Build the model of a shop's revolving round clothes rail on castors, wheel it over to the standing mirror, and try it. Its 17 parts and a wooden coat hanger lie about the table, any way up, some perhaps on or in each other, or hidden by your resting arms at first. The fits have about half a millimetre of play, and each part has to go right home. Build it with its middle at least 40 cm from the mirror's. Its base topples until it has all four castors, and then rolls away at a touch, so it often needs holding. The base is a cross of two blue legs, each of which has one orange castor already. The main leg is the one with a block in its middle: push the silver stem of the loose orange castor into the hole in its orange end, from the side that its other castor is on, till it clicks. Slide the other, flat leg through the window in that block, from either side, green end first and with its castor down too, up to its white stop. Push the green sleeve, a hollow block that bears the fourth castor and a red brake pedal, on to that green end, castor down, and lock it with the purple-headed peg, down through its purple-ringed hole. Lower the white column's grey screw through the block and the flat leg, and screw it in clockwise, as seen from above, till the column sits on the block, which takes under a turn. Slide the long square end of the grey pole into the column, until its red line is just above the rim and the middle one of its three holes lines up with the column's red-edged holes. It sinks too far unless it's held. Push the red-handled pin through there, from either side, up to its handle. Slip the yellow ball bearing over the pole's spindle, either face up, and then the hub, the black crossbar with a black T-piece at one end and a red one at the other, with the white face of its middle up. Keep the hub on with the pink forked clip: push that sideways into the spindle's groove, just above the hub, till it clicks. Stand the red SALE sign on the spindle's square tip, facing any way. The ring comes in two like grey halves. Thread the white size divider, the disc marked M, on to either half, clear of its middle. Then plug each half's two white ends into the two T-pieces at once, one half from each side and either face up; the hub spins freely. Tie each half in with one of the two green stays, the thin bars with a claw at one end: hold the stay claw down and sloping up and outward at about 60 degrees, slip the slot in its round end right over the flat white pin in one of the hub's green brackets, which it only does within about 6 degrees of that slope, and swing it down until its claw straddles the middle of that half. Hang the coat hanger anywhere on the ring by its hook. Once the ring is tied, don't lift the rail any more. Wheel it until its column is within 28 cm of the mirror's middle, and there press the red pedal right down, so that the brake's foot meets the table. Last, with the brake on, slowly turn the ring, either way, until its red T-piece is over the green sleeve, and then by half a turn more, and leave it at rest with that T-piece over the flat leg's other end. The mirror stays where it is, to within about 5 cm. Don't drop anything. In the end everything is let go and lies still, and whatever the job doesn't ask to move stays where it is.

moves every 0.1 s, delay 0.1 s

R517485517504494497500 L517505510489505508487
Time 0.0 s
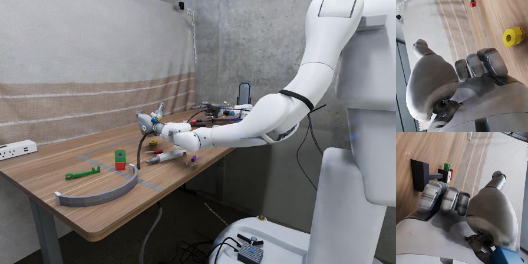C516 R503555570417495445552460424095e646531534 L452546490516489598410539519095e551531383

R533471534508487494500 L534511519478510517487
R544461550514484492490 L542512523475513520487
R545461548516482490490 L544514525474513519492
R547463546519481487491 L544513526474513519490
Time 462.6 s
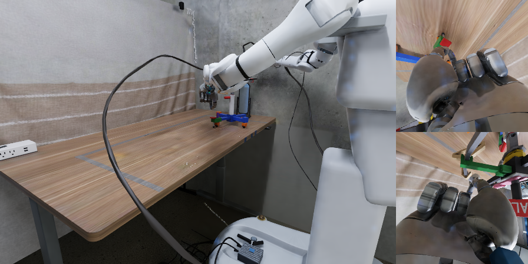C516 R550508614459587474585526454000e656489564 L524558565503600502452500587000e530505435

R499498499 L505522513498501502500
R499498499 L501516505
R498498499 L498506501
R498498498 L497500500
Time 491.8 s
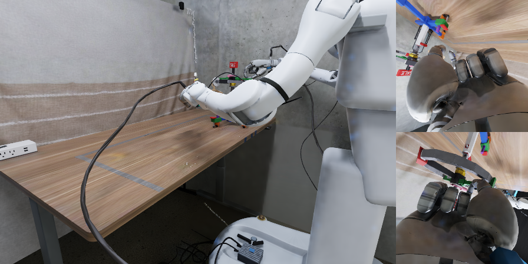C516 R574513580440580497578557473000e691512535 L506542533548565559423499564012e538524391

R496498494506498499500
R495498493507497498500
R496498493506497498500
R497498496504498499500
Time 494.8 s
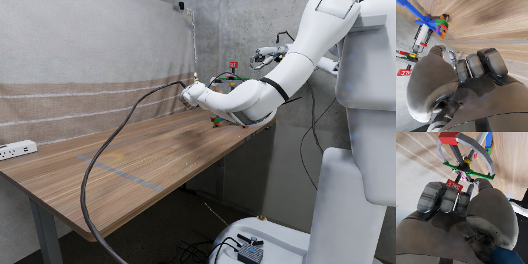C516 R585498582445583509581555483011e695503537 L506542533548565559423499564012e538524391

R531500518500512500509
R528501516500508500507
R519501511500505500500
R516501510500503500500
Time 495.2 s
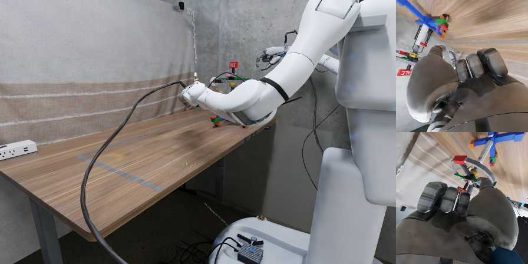C516 R596498589447583517578556471021e700506529 L506542533548565559423499564012e538524391

R516502509500503500500
R515502509
R512502507
R507501504
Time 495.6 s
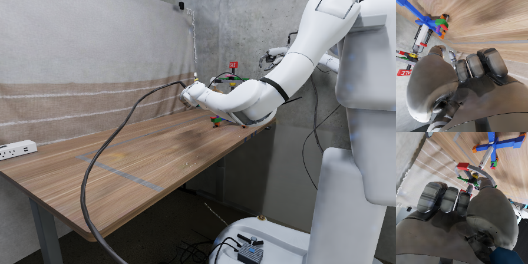C516 R601498592447583518577556469021e701507528 L506542533548565559423499564012e538524391

R506500503499502500500
R507500503
R508501504
R508501504500501500500
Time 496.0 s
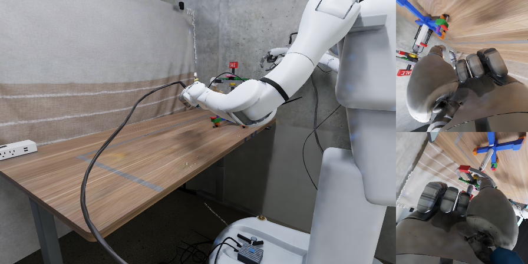C516 R603499593448583519577555467021e702506527 L506542533548565559423499564012e538524391

R506501503
R505501502
R504501502
R503500502
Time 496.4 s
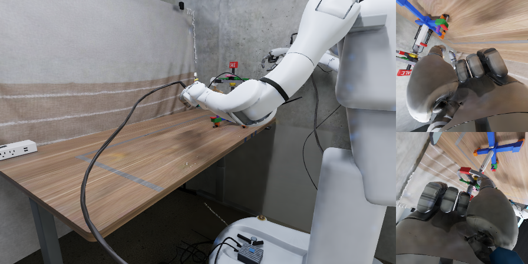C516 R605499594448583519576556467021e702506527 L506542533548565559423499564012e538524391

R502500501
hold
hold
hold
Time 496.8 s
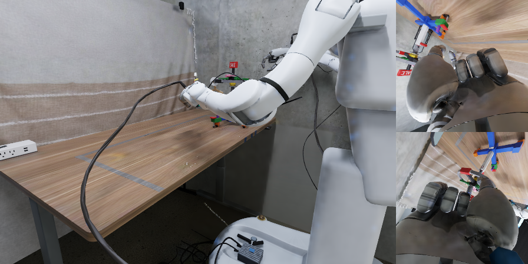C516 R606499595448583519576555467021e702506527 L506542533548565559423499564012e538524391

hold
hold
hold
hold
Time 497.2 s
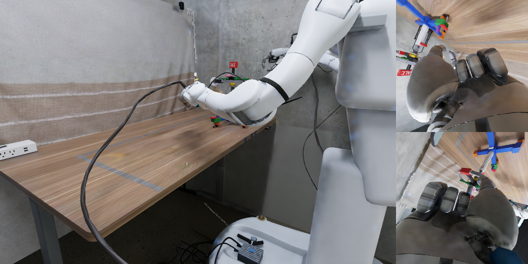C516 R606499595448583519576555467021e702506527 L506542533548565559423499564012e538524391

hold
hold
hold
hold
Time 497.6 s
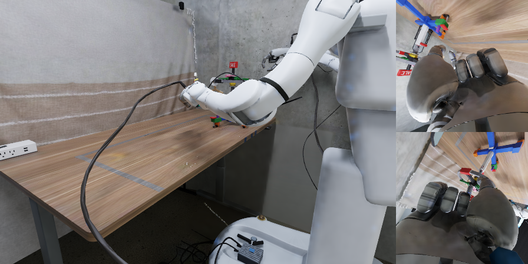C516 R606499595448583519576555467021e702506527 L506542533548565559423499564012e538524391

hold
hold
hold
hold
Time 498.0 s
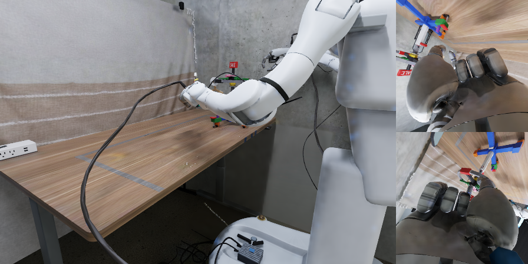C516 R606499595448583519576555467021e702506527 L506542533548565559423499564012e538524391

done
